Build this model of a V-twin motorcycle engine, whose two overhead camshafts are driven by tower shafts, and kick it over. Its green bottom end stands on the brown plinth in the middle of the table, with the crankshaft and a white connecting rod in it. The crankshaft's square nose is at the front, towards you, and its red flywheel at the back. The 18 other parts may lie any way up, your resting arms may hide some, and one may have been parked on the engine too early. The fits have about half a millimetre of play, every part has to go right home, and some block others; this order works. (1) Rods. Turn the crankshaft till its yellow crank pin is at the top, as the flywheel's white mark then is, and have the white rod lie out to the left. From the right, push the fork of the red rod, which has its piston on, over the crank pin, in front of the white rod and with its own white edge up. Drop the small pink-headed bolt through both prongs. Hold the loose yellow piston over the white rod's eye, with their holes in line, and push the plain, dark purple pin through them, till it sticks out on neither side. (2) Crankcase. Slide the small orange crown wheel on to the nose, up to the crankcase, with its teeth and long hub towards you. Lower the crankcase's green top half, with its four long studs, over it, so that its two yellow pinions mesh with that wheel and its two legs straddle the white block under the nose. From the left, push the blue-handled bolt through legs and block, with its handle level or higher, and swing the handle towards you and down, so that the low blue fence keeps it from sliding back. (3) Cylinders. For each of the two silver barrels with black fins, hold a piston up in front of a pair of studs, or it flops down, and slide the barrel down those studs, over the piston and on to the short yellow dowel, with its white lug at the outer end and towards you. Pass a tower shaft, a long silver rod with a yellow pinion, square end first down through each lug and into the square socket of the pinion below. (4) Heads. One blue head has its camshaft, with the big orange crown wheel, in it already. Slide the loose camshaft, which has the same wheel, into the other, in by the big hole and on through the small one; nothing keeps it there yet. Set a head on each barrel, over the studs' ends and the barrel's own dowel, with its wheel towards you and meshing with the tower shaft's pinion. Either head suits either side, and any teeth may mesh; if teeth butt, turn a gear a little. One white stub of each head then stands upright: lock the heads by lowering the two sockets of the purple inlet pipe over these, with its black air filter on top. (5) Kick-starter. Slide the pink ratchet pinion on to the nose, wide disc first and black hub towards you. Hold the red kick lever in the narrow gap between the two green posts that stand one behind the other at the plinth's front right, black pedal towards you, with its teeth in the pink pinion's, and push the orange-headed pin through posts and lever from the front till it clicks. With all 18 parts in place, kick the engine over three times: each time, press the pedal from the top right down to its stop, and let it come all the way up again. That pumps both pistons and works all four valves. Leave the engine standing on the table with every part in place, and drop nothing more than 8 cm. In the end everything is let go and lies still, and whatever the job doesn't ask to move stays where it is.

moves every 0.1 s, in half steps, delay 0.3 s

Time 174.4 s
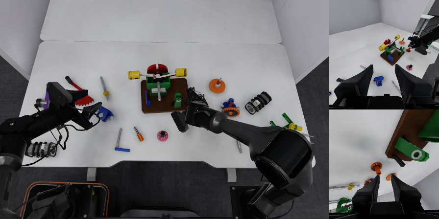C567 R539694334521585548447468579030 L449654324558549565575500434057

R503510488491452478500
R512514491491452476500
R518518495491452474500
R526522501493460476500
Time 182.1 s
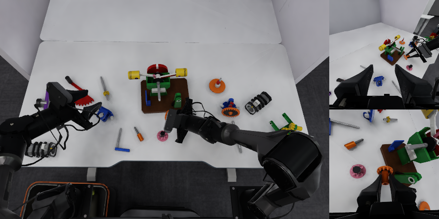C567 R511698325452574547528462588018 L449654324558549565575500434057

R474482501488536539490
R480482503488538539490
R482482505488536537490
R484482505488536537490
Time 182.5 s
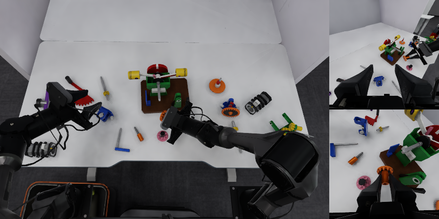C567 R507697324448569550549476584018 L449654324558549565575500434057

R484482503488536537490
R484482501488534537490
R484482501488534537490
R486482501490532537490
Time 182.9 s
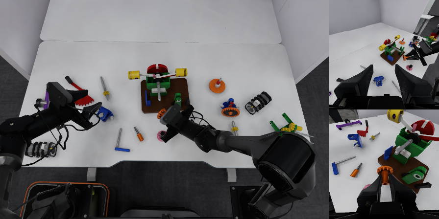C567 R504695325446563557568493573018 L449654324558549565575500434057

R488482501490532537490
R488482503490534537490
R488480503490534537490
R490480504490534537490
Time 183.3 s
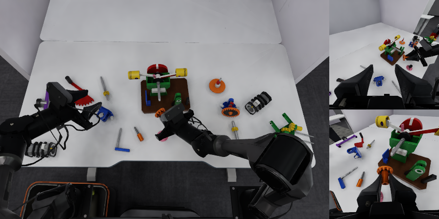C567 R502693324446557562580511559018 L449654324558549565575500434057

R492480504490532537490
R494480504492532536490
R494480504492532538490
R494480504494534538490
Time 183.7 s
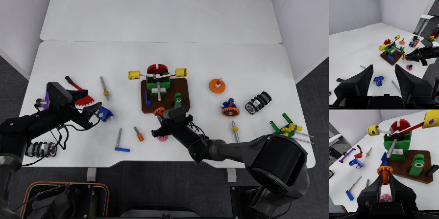C567 R501691325449551569586530542018 L449654324558549565575500434057

R496480506494534538490
R496478506494534538490
R496476508496530536490
R494474508498528534490
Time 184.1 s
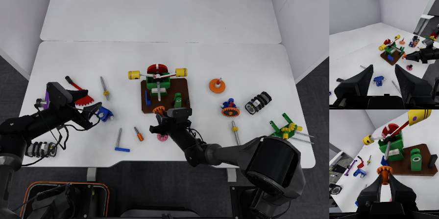C567 R500689325452545575584548524018 L449654324558549565575500434057

R494476506499522528490
R494478506501518524490
R494482508501514518490
R495484512503510514490
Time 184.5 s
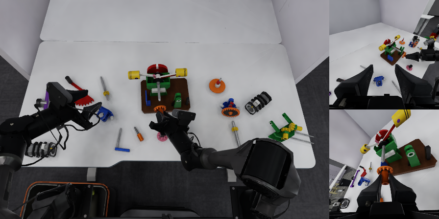C567 R500687325458541581578562509018 L449654324558549565575500434057

R495486516502506508490
R495486518504504506490
R495486516
R495488516
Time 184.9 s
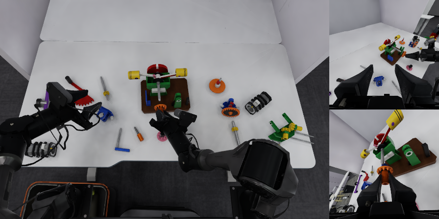C567 R500687326460539583574568504018 L449654324558549565575500434057

R493488516
R493490512
R492490506
R492492502
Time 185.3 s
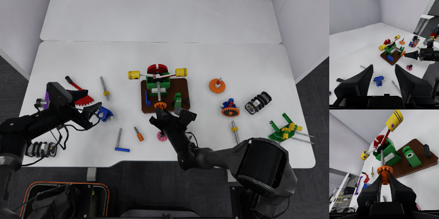C567 R500686328461538584573568503018 L449654324558549565575500434057

R492492502
R492492502
R492492502
R496494502
R498496502
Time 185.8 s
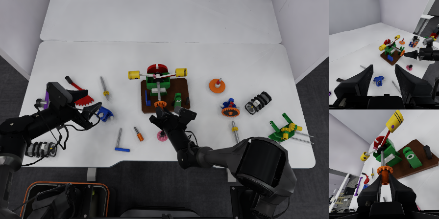C567 R500686329461537584573568504018 L449654324558549565575500434057

hold
hold
hold
R500498504
